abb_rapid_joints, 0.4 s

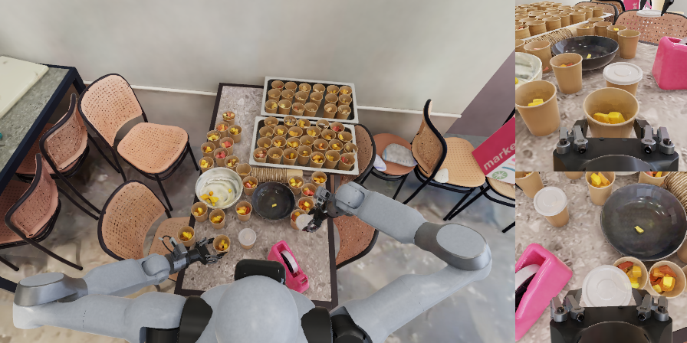R joints -117 -38 67 106 71 -31 -36, 448 -177 141, 12 36 -93, 95 -31 0, 74. L joints 22 -5 62 -118 -51 -12 2, 355 155 54, 51 -70 -50, -80 -59 0, 64. Camera -101 6 1298, 56 2 -83, 7 -100 2
T_ROB_R: MoveAbsJ [-116.7,-38.4,66.8,106.0,70.6,-31.3,-35.5], vmax, fine, tool0;
T_ROB_R: g_MoveTo 74.3;
T_ROB_L: MoveAbsJ [22.0,-4.9,61.5,-118.1,-50.7,-11.6,2.0], vmax, fine, tool0;
T_ROB_L: g_MoveTo 63.7;

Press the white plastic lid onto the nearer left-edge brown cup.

T_ROB_R: MoveAbsJ [-113.0,-42.1,62.7,106.8,75.3,-29.1,-33.6], vmax, fine, tool0;
T_ROB_R: g_MoveTo 65.1;
T_ROB_L: MoveAbsJ [22.1,-6.5,61.6,-117.8,-50.4,-11.1,0.9], vmax, fine, tool0;
T_ROB_L: g_MoveTo 54.0;
